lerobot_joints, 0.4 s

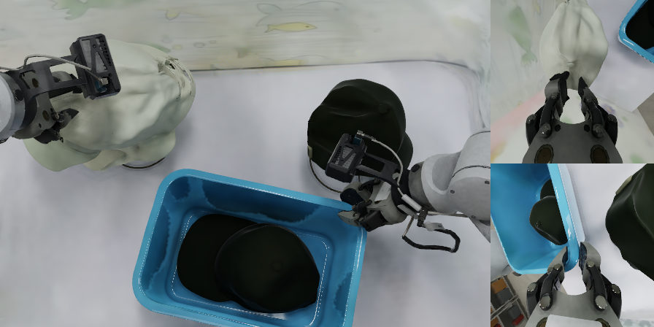R joints -44 -35 43 -102 -6 -20 71, 379 -154 174, 0 59 -81, 80 -48 -35, 20. L joints -41 -34 31 -101 12 -30 -49, 504 239 355, 40 -21 -89, -90 -25 -35, 16. Camera 201 15 1034, 29 -1 -96, -5 -100 0
{"right_j1.pos": -43.9, "right_j2.pos": -34.9, "right_j3.pos": 43.3, "right_j4.pos": -102.4, "right_j5.pos": -5.9, "right_j6.pos": -19.7, "right_j7.pos": 71.3, "right_grip.pos": 17, "left_j1.pos": -40.5, "left_j2.pos": -33.9, "left_j3.pos": 31.1, "left_j4.pos": -100.5, "left_j5.pos": 12.4, "left_j6.pos": -30.2, "left_j7.pos": -48.9, "left_grip.pos": 13}

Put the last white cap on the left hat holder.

{"right_j1.pos": -43.9, "right_j2.pos": -34.9, "right_j3.pos": 43.3, "right_j4.pos": -102.4, "right_j5.pos": -5.9, "right_j6.pos": -19.7, "right_j7.pos": 71.3, "right_grip.pos": 0, "left_j1.pos": -28.1, "left_j2.pos": -34.3, "left_j3.pos": 30.0, "left_j4.pos": -78.0, "left_j5.pos": 17.8, "left_j6.pos": -49.4, "left_j7.pos": -25.1, "left_grip.pos": 0}
